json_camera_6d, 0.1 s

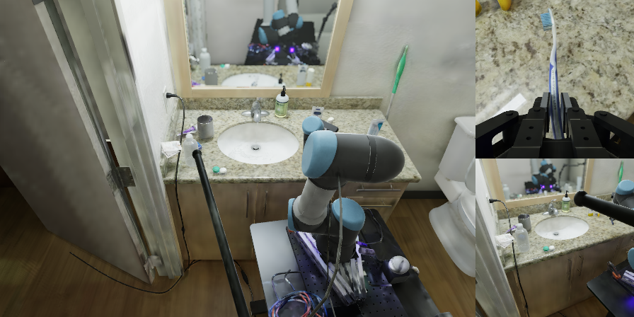R 386 -34 1373, 39 31 87, 73 47 -49, 11. Camera 1015, 1 -73 -69
{"arm": {"position": [0.386, -0.034, 1.373], "rotation": [0.566, -0.824, 0.044, 0.729, 0.474, -0.494], "gripper": 0.011}}

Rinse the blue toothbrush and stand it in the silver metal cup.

{"arm": {"position": [0.376, -0.045, 1.383], "rotation": [0.569, -0.820, 0.059, 0.734, 0.475, -0.486], "gripper": 0.000}}
